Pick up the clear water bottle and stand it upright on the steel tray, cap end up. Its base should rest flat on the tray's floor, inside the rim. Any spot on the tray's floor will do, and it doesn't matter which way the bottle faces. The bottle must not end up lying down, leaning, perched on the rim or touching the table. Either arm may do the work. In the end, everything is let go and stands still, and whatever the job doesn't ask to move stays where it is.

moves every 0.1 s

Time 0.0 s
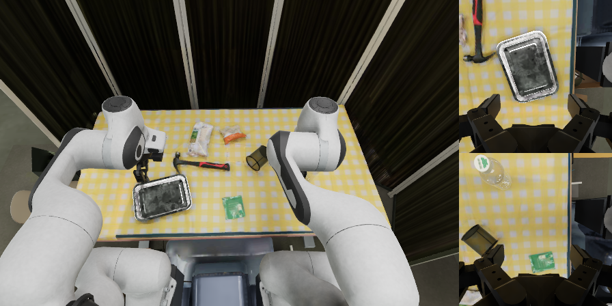C558 R564695357502600502496502400085e560614238 L439698359499600500498500400085e435614241

R507502505 L497500499
R514505510 L494500498
R524508517 L489500496
R528509520 L487500495
R529508520 L477500492
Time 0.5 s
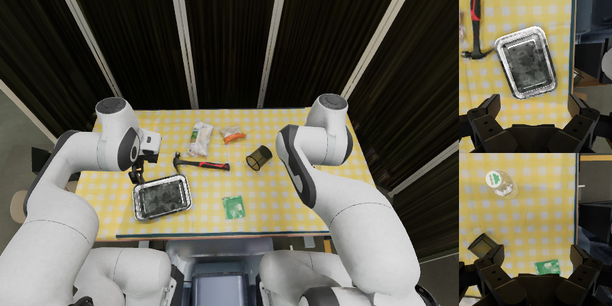C558 R573698364502600502496502400085e560610247 L434698357499600500498500400085e435615239

R529508520 L469500489
R528509520 L464500487
R529511520499500501500 L467500487
R528512520 L468500488
R529512520 L467500488
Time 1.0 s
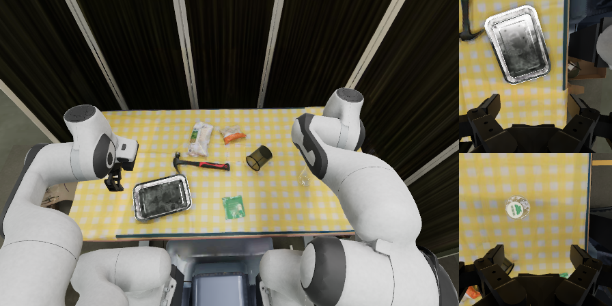C558 R588703374501600501496501400085e563606262 L417698350499600500498500400085e436618233

R527513520 L466500488
R527515518 L466501488
R523521516 L467501488
R519525514 L467500488
R509516508 L467499488
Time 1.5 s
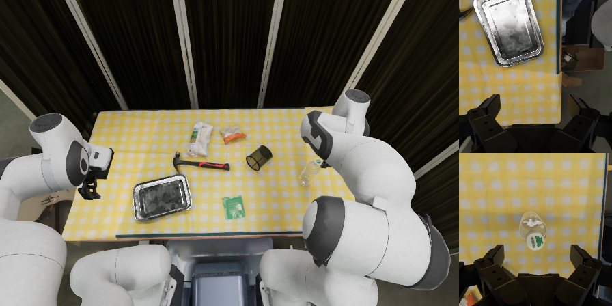C558 R599714383501600500496500400085e566605277 L399698344499600500498500400085e438619231

R503504503 L467499488
R499496500 L481500493
L483501495
L482500495
L477500493
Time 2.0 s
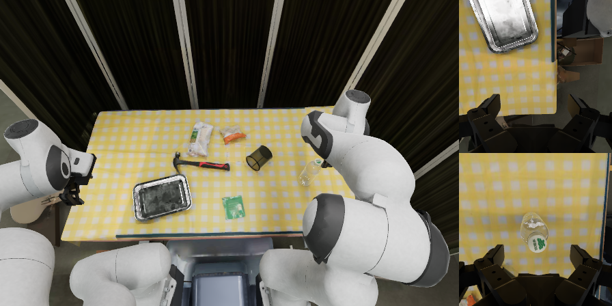C558 R599713383501600501496501400085e566605278 L388698339499600500498500400085e439619231

L487500496
L491501498
L490500498
L487500497
L490500497
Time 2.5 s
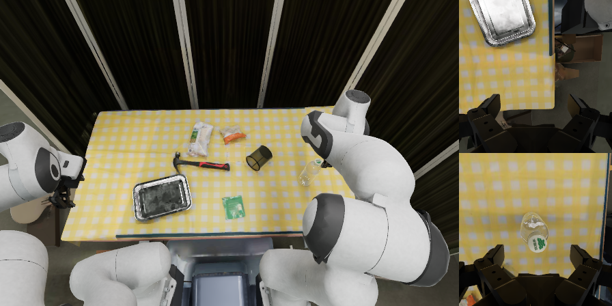C558 R599714383501600501496501400085e566605278 L383698337499600500498500400085e439619232

L492501498
L492500498
L491500498
L492500498
L495501499
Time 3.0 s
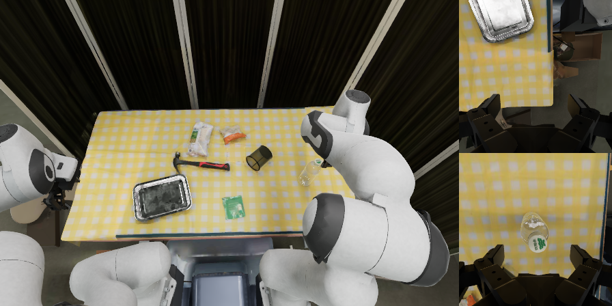C558 R599714383501600501496501400085e566605278 L380698335499600500498500400085e439619232

L497501500
hold
hold
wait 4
R499507500500500500463
R499513500500500500463
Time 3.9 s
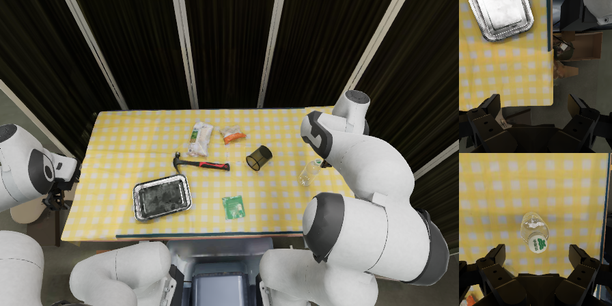C558 R599715383501600500496501400077e566605278 L379698336499600500498500400085e439618233

R499515499500500500466
R500511499500500500475
R500507499500500500484
R500507500500500500494
R500508500
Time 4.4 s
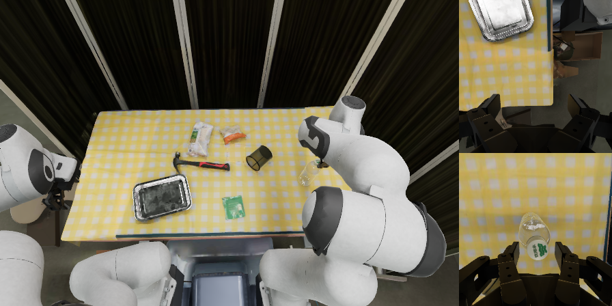C558 R598720383501600500496500400047e566605281 L379698336499600500498500400085e439618233

R499507499
R499506499
R500503499
hold
hold
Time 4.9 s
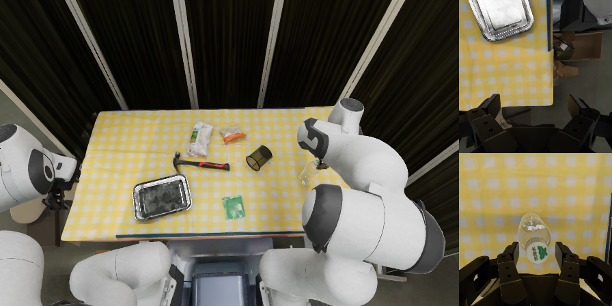C558 R598722383501600500496500400048e566606282 L379698336499600500498500400085e439618233

hold
R500500500500500500460
R500500500500500500460
R500500500500500500460
R500500500500500500465
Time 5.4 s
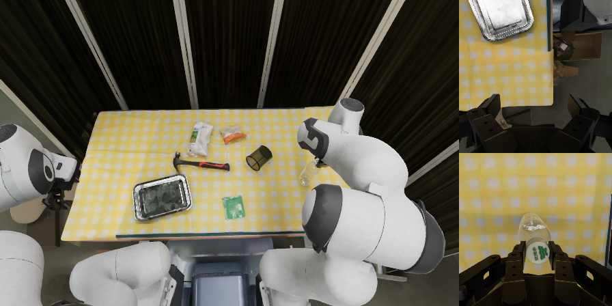C558 R598722383501600500496500400029e566606282 L379698336499600500498500400085e439618233

R500500499500500500471
R500500499500500500471
R499495499500500500471
R499491499
R498485500
R498480501
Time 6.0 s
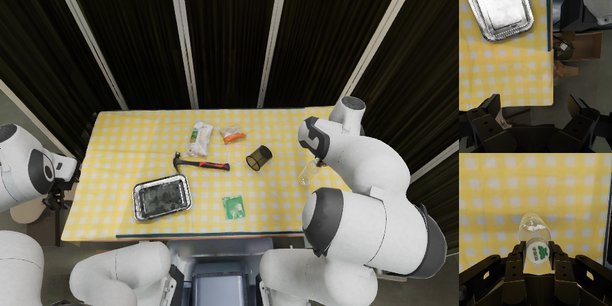C558 R598719383501600500496501400029e566605280 L379698336499600500498500400085e439618233

R489475500
R482471499
R472476498
R469484497
R467494497
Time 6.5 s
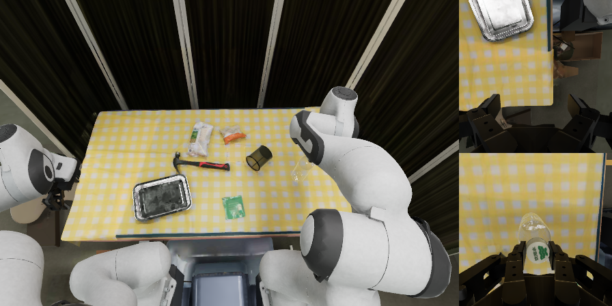C558 R585710381501600500496500400029e564605272 L379698336499600500498500400085e439618233

R466496497
R466496498
R465496497
R465497497
R466497497
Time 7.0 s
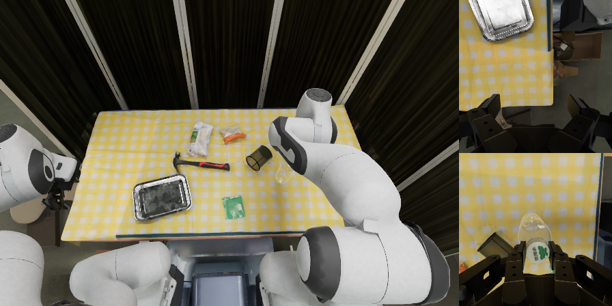C558 R567709379501600500496500400029e562605267 L379698336499600500498500400085e439618233

R466497498
R466497498
R465497497
R466497497
R466496498
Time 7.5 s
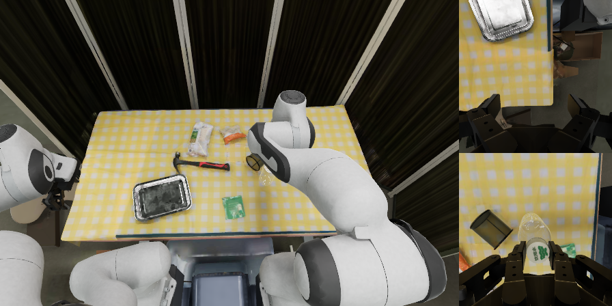C558 R549709377501600500496500400029e560606265 L379698336499600500498500400085e439618233

R466497498
R465497498
R465497498
R465497499
R466497499
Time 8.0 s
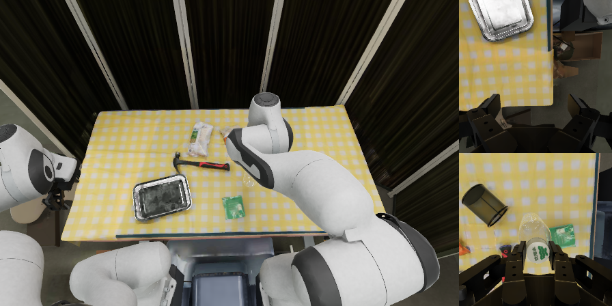C558 R530709374501600500496500400029e559606266 L379698336499600500498500400085e439618233

R465497499
R465497499
R465497499
R465498500
R465498500
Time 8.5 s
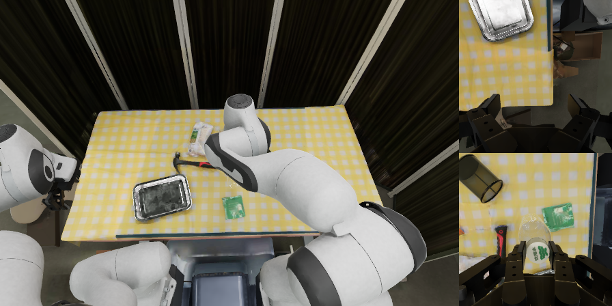C558 R512709372501600500496500400029e557605269 L379698336499600500498500400085e439618233

R465498499
R465497499
R464497499
R464497500
R465498500
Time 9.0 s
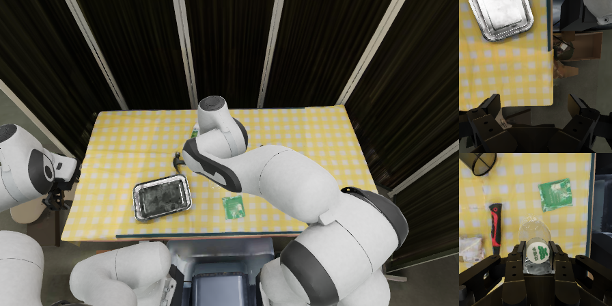C558 R493709370501600500496500400029e553605275 L379698336499600500498500400085e439618233

R466497500
R465497499
R465497499
R465498499
R465498500
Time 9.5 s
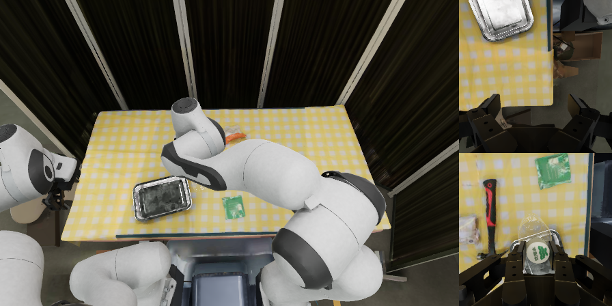C558 R475709368501600500496500400029e549606283 L379698336499600500498500400085e439618233

R465497499
R465496499
R465497499
R465497500
R465497500
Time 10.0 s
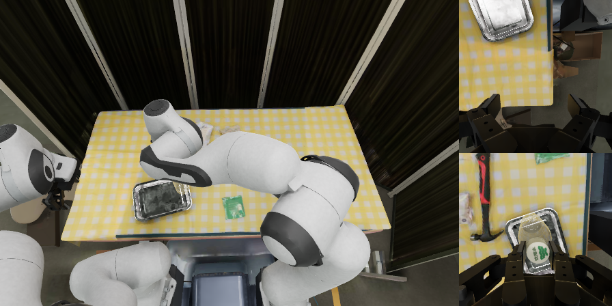C558 R457710366501600500496500400029e544609292 L379698336499600500498500400085e439618233

R465497500
R465498499
R480498500
R483499501
R483500501
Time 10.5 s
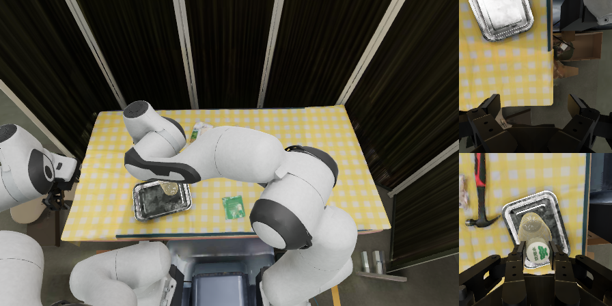C558 R445710365501600500496500400029e539612299 L379698336499600500498500400085e439618233

R477502499
R486500500
R493500502
R493502501
R491506500
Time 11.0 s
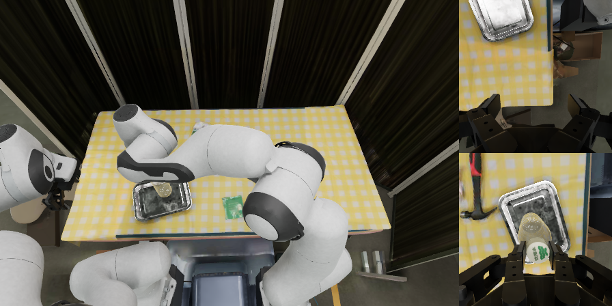C558 R437713363501600500496500400029e536615304 L379698336499600500498500400085e439618233

R492504501
R495501502
R494501502
R493502501
R494502502
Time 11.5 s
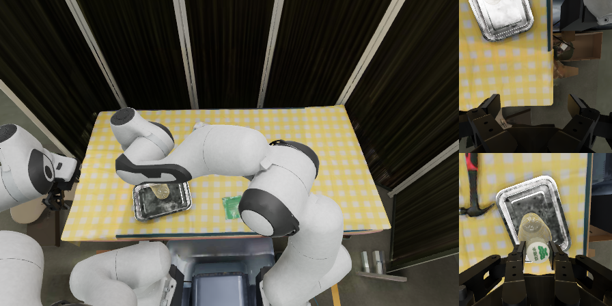C558 R435716363501600500496500400029e534616306 L379698336499600500498500400085e439618233

R497499502
R498497502
R498496501
R499497501
R499497502
R499497502
R499498501
hold
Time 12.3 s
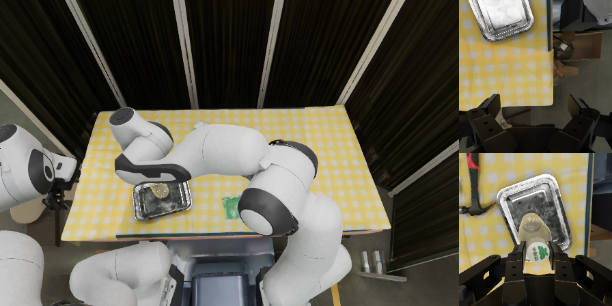C558 R434716364501600500496500400029e533617307 L379698336499600500498500400085e439618233

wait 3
R500502500
R500506500
R500507500
R500507500
R500506500
